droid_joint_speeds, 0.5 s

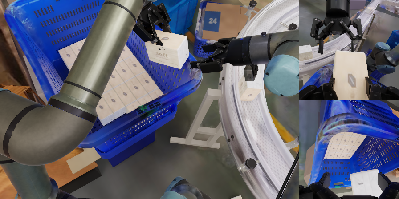R joints 57 -106 100 -72 -37 -93, 473 -127 432, 32 74 -59, -85 50 16, 88. L joints 69 -71 54 -55 -137 -75, 496 -24 472, -47 -61 -65, -85 50 14, 54. Camera 13 4 987, 48 2 -88, 4 -100 0

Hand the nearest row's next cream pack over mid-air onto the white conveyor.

[-0.02, -0.13, 0.07, 0.07, 0.22, -0.29, 0.00, 0.00, 0.00, 0.00, 0.00, 0.00, 0.00, 0.60]
